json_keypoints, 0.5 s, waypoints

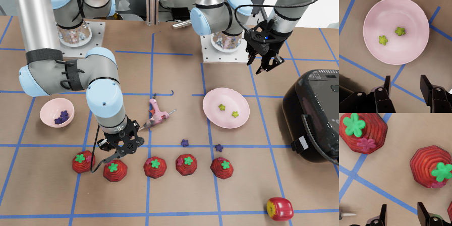R 575 -97 81, -3 -1 -100, 56 -83 -1, 44. L 347 360 236, 0 0 -100, -86 -51 0, 44. Camera 857 11 802, -49 7 -87, 2 100 7
{"right": {"points": [578.4, -96.2, 200.6, 557.2, -70.5, 80.9, 593.2, -123.5, 80.3]}, "left": {"points": [347.2, 361.0, 356.3, 319.7, 344.3, 236.4, 374.6, 376.6, 236.3]}}

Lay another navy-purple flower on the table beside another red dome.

{"right": {"points": [478.8, -324.4, 207.4, 448.0, -301.6, 89.2, 496.0, -344.4, 86.0]}, "left": {"points": [347.4, 360.9, 356.3, 319.9, 344.5, 236.4, 374.7, 376.5, 236.2]}}
